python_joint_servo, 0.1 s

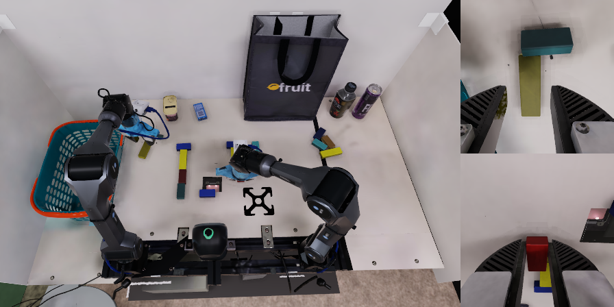R joints 49 97 -60 -13 52 57, 246 -67 40, 22 -2 -97, 1 100 -2, 26. L joints 1 109 -84 -2 63 19, 397 290 58, 12 -4 -99, -28 -96 0, 43. Camera -158 -3 931, 49 -3 -87, -3 -100 2
right.servo_j([0.848, 1.688, -1.056, -0.236, 0.901, 0.998])
right.gripper.move(0.026)
left.servo_j([0.018, 1.900, -1.465, -0.043, 1.099, 0.328])
left.gripper.move(0.043)

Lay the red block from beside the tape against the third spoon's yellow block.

right.servo_j([0.846, 1.682, -1.054, -0.236, 0.890, 0.995])
right.gripper.move(0.000)
left.gripper.move(0.044)
